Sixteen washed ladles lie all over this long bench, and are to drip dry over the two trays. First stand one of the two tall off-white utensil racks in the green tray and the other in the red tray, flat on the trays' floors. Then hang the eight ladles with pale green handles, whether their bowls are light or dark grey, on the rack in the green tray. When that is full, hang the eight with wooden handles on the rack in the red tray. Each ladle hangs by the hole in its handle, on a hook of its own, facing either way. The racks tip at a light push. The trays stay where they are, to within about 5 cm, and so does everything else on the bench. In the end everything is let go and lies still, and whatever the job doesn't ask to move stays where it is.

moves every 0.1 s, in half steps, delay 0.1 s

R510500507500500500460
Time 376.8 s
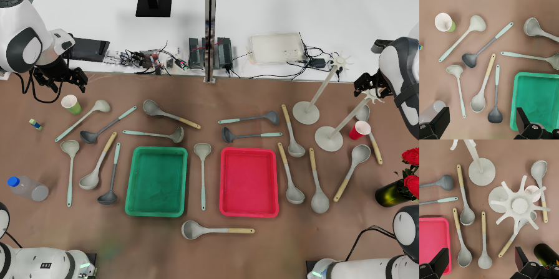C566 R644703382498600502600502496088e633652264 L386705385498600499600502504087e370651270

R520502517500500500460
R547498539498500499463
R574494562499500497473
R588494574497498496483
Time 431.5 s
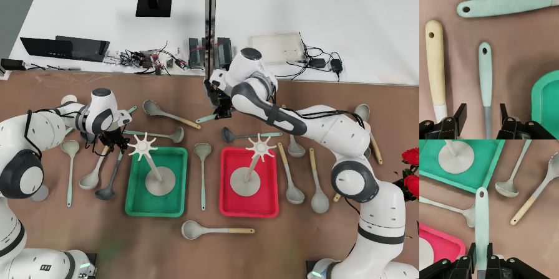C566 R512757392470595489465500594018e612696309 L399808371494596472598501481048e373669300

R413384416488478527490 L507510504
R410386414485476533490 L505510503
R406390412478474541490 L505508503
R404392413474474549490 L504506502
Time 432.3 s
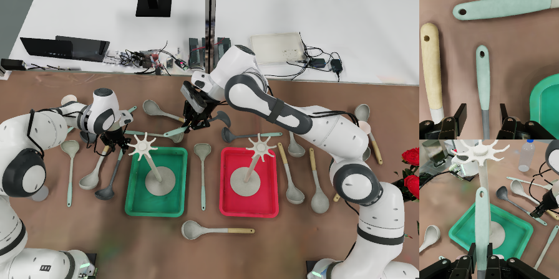C566 R482728360444573461444502583018e608694307 L400809371494596472598501481048e373670302

R459478492480494533490
R470486500487498525490
R482486509493500517490
R486484513497502514490
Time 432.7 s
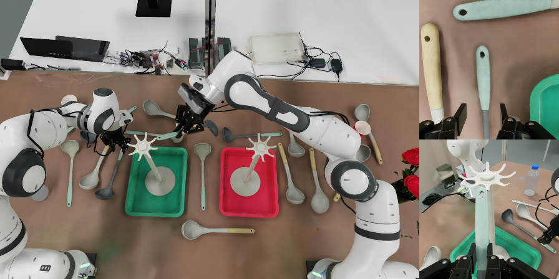C566 R476727355437561452441502580018e608699309 L400809371494596472598501481048e373670302

R493484517499502511490
R497484519499502511490
R499484520497502510490
R500486521498502508490
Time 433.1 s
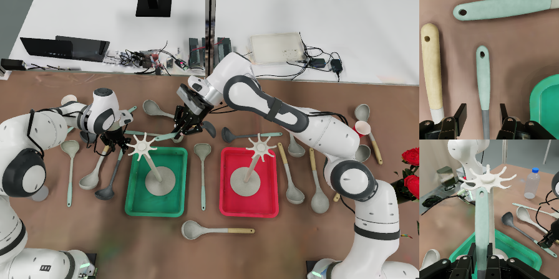C566 R475727354436559451440502580018e608699309 L400809371494596472598501481048e373670302

R500486521498502508490
R500488521498502508490
R500490518499502506490
R498492512
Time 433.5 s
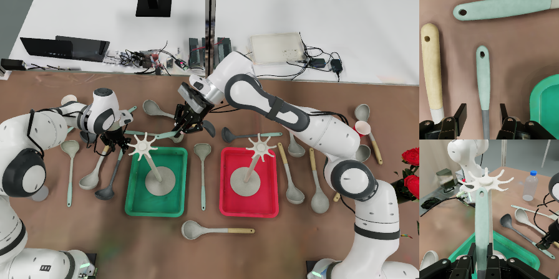C566 R475726356434558451441501580018e608700310 L400809371494596472598501481048e373670302

R497496505
hold
R496500498
hold
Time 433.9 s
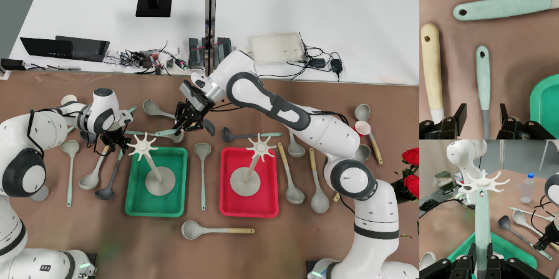C566 R475725357433556451441500581018e608701310 L400809371494596472598501481048e373670302

hold
hold
hold
hold
hold
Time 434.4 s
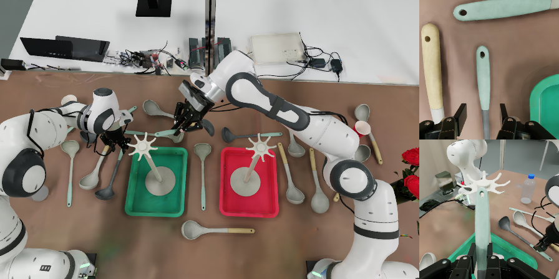C566 R474725357433556451441500581018e608701310 L400809371494596472598501481048e373670302

R502504501
R497508496 L499512502
R490510493 L498526508
R489512490 L499536511503498499500
R489512492 L500548513
R491510495 L501550514
R496508500 L502548513
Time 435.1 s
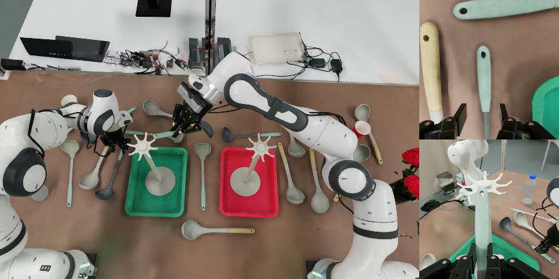C566 R473726355434556450440500580018e607701310 L399811371494596472598500481048e373671302

R497506501 L503538511
R499506502 L504530509
R499506502 L503522511
R499506502 L503518511
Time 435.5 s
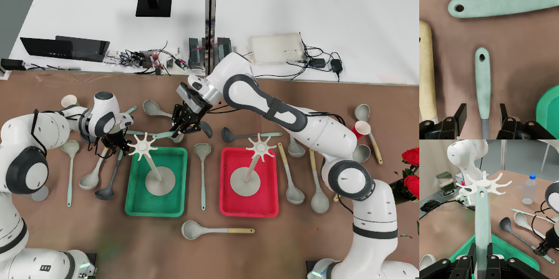C566 R472726355433556451441500580018e607701310 L400815371495596472598500482048e373672304

R501506498 L502516513
R501504498 L502516513
R502502496 L502516513
L502516513
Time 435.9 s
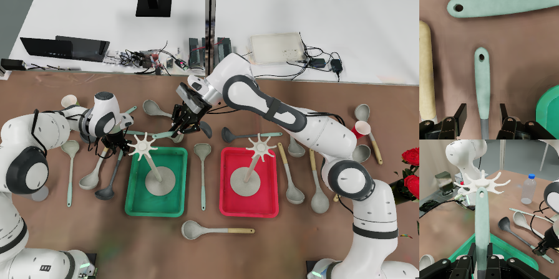C566 R472726356433556451441500581018e607701310 L400815371495596472598500482048e373672304

R504500500 L502516510
R506500501 L501514507
R506498501 L502508505
R506500501 L502502505
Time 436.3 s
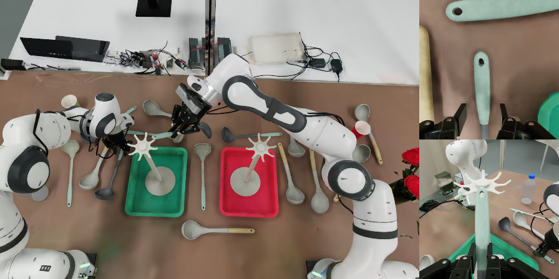C566 R472727355433556451441500581018e607701310 L400817371494596473598500481048e373673305

R506500501 L502498505
R504500500 L502496505
L500498504
hold
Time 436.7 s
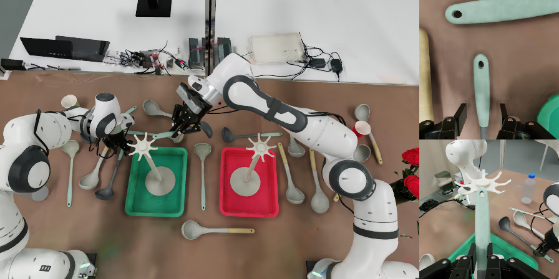C566 R472726356433556451441500581018e607701310 L400817372495596473598500481048e373673305

hold
hold
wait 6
R489510492 L499498497499500502460
R479520484 L499498497499500502460
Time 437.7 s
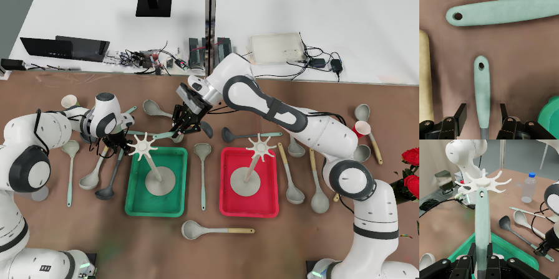C566 R473727355434557451441500581018e608701310 L400817372495596473598500482046e373674305

R478518486 L499498497497500501460
R483514489 L499498497498500499466
R488506496 L500500500500500500475
R492502498 L500500500500500500481
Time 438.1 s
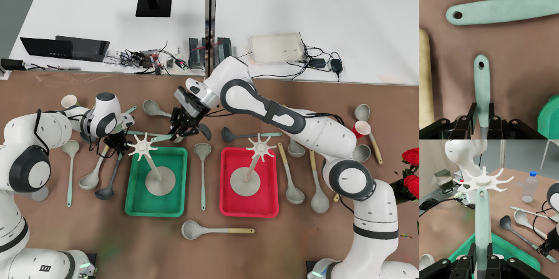C566 R471729354434557451441500581018e608701310 L400817372494596473598501481019e374674305

R492502498 L501500498500500500481
R492502498 L501500498500500500481
R492502498
R492502498
R494502499
hold
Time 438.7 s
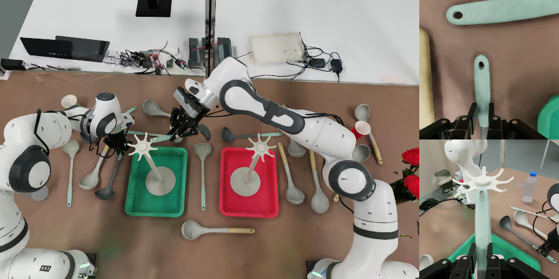C566 R470729353434557452441500581018e607701310 L400817372494596473598501481019e374674305

hold
hold
hold
R499500502499500502519 L501468498
R499500502499500502519 L502436496501502498490
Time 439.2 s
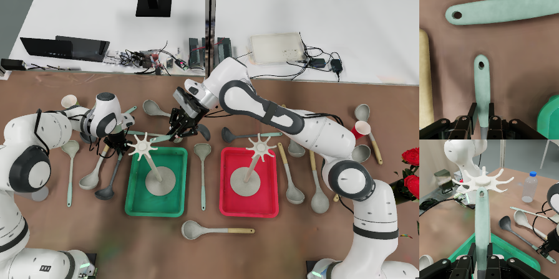C566 R470729353434557452441500581018e607701310 L400817372494596473598501481019e374673305

R499500502499500502519 L511386483505510498490
R499498502499500502511 L520344470511516497490
R507494504500500500500 L531352446520532492490
R512490507501500498500 L537374422526544489490
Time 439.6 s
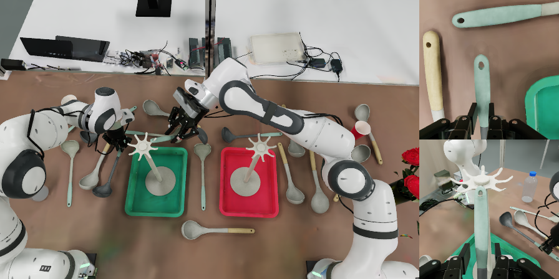C566 R470730353434557452441500581037e607701310 L402805373493597476597502477019e374668298

R529498504509498487500 L533374411532556483490
R547506500518498475500 L531366417538564479490
R570530483532494456500 L521352430539568473490
R589552468543492439500 L511346440540570471490
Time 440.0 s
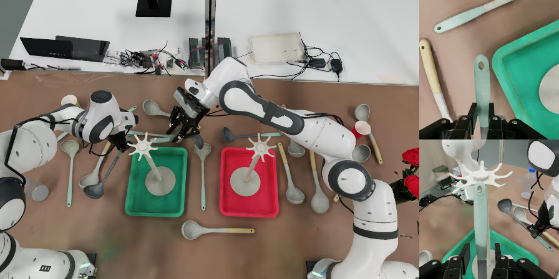C566 R472731355436562454441499581037e607700309 L410786365495599491587500451019e374655278

R605582451553484431511 L503348447539570469490
R615602441556480428511 L502356454537570468490
R620626437559470432510 L505362457537570465490
R620644435557462435500 L508366459534568461490
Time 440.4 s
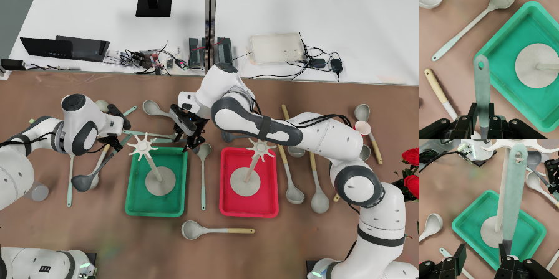C566 R481741348460586468434497575048e608690305 L413763359510599506565497424019e372648251

R611652439559456441500 L514368456530568457490
R598652443560452446500 L517368450524568454490
R578646451563448454500 L524372447520570449490
R565642453564444461500 L529378445517570446490
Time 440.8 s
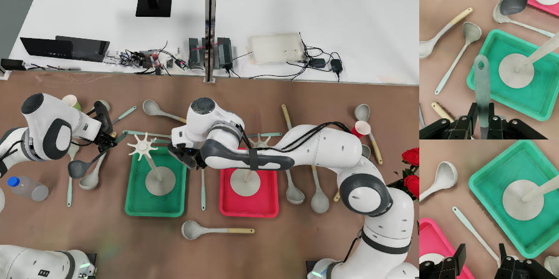C566 R492763339491599489419499559048e607682299 L415744354534594511535498406019e366649235

R555638457562440467500e470444437 L537390447513566446490
R550634461562440472500e467452439 L541400452509564448490
R547622466560440477500 L545426463507552456490
R545608470557444483500 L544448473505542464490
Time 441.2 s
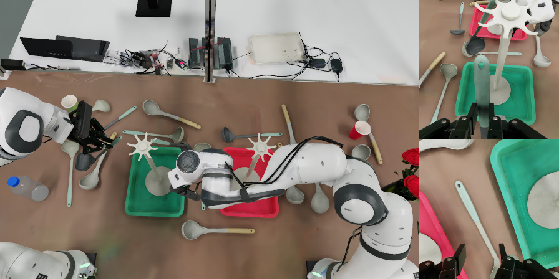C566 R495786331504598519405498531048e602679294 L419728345558581499502498400019e359650229

R543590475549452489500 L539472487504528475490
R541578479542458493500 L534488495502518483490
R536558487530470495500 L527496505501510489490
R532544492522478498500 L520496509502506492490
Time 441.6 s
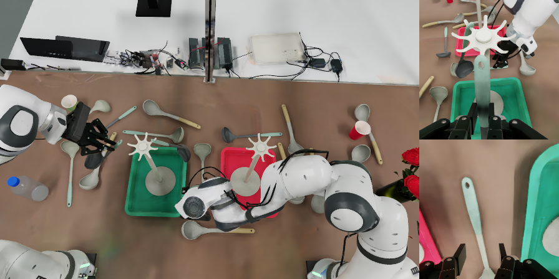C566 R497803326501590543400499504048e596678291 L423724341566575491488499401019e357650231

R525522500514488499500 L513494509502502492490
R520510504509496500500 L511492510502502492490
R516502504 L508492511502500492490
R514496503 L506492510501500494490
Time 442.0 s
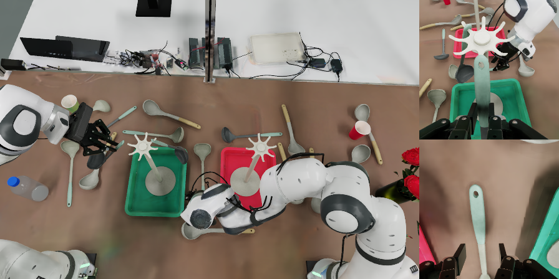C566 R499808326498587548400500497048e595679290 L425725341566574490486499401019e357650232

R513496500 L506492510501500494490
R513496500 L504494509
R513496500 L502496508
R515496501 L502498505
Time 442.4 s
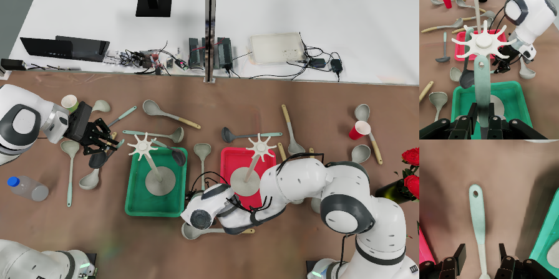C566 R499808326498587549400500497048e595679290 L425724342568573490486500401019e357650233

R515494501
R512494499
R507494499
R504496500
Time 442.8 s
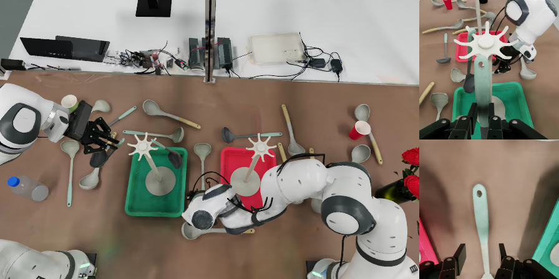C566 R500808326498587549400500497048e595678289 L426724342568573490486500401019e357649233

hold
hold
hold
hold
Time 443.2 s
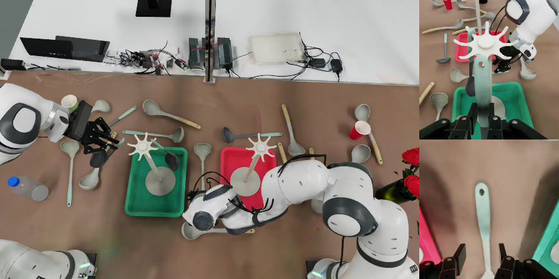C566 R501807326498586550400500497048e595677288 L426724342568573490486500401019e357649233

hold
hold
hold
hold
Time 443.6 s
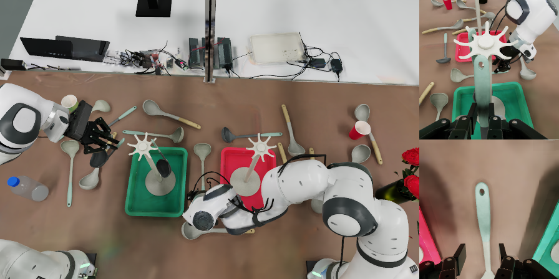C566 R501807326498586550400500497048e595677288 L426724342568573490486500401019e357649233

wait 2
R494518499 L505508496
R488534501 L513516493
R487544500 L515520492
R484550501 L518522491
R482542504 L514518496
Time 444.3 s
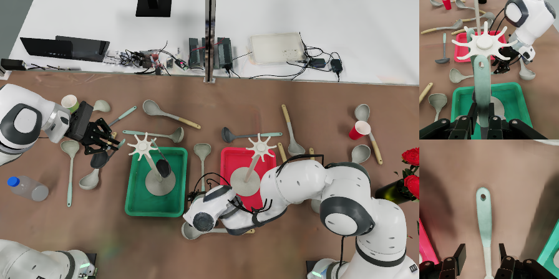C566 R501811325499586550400500497048e594679289 L427724342568572489486499401019e357649233

R483534507 L509516500
R488522505 L507512504
R494514503 L507512504
R494508503 L507512504
